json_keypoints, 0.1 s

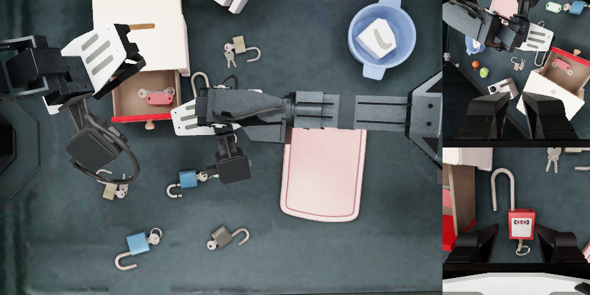R 43 26 24, 1 3 -100, 21 -98 -3, 54. L 93 130 255, 14 -54 -83, -38 74 -55, 16. Camera -2 16 869, -2 0 -100, -1 -100 0
{"right": {"points": [42.1, 22.2, 143.7, 35.0, 62.0, 24.8, 50.7, -10.4, 22.7]}, "left": {"points": [75.7, 195.2, 354.3, 86.2, 143.0, 245.2, 99.6, 116.6, 265.0]}}

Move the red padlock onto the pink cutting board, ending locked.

{"right": {"points": [45.3, 18.7, 132.9, 37.5, 55.6, 13.0, 52.6, -17.4, 12.8]}, "left": {"points": [75.6, 195.1, 354.3, 86.2, 143.2, 245.1, 99.7, 116.4, 265.1]}}
